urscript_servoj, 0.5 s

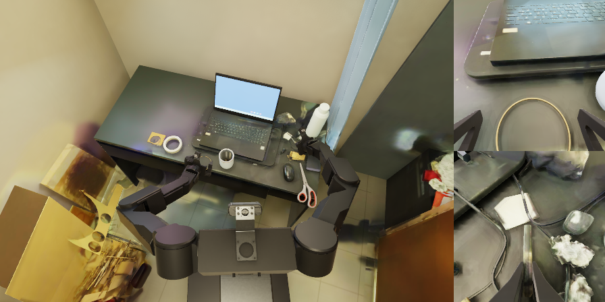R joints -55 35 81 -33 -69 24 16, 614 -345 14, 59 29 -76, 43 -90 0, 9. L joints 39 -38 -78 82 64 24 -1, 523 175 34, 82 -32 -48, -37 -93 0, 99. Camera -118 44 1298, 48 0 -88, -2 -100 -1
servoj([-0.9655, 0.6030, 1.4216, -0.5730, -1.2102, 0.4215, 0.2798]) # right
rq_move(232) # right
servoj([0.6843, -0.6670, -1.3692, 1.4363, 1.1169, 0.4244, -0.0238]) # left
rq_move(3) # left

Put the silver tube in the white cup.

servoj([-0.9650, 0.6030, 1.4218, -0.5730, -1.2102, 0.4208, 0.2764]) # right
rq_move(248) # right
servoj([0.6779, -0.6669, -1.3703, 1.4341, 1.1110, 0.4222, -0.0231]) # left
rq_move(1) # left
